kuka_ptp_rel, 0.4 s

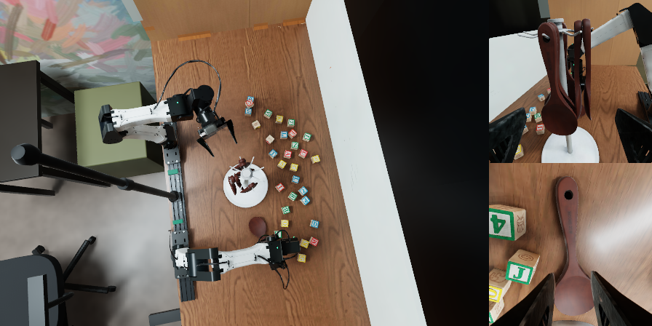R joints -1 115 86 -61 2 72, 374 -268 71, -1 -5 -100, -96 -28 2, 35. L joints 5 58 48 -10 75 22, 259 115 347, 36 -93 -9, -93 -35 -7, 91. Camera 299 -120 1261, 3 18 -98, 99 -15 0

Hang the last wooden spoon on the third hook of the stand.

R: PTP_REL {A1 -0.67, A2 1.60, A3 -0.88, A4 2.08, A5 -1.04, A6 -2.26}
R: GRIP(36.3)
L: GRIP(92.4)
